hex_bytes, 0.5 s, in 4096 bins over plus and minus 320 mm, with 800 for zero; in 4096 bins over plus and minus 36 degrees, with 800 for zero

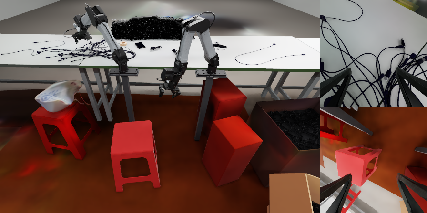R 42 708 932, -35 94 2, 90 33 29, 98. L -698 519 1501, -49 72 49, 71 0 70, 98. Camera 598, 0 65 76, 100 1 0

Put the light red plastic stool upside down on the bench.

59276EA84AEB74B81A0007FC7FE8017F77FE801000
